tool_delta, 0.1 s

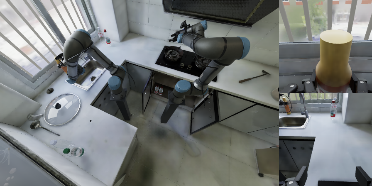R 297 648 1047, -79 53 32, 38 1 92, 87. L -919 830 913, -81 42 41, 45 0 89, 57. Camera 977, -2 85 52, 100 3 0

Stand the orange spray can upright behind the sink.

R500500500500500500501 L500500500500500500460
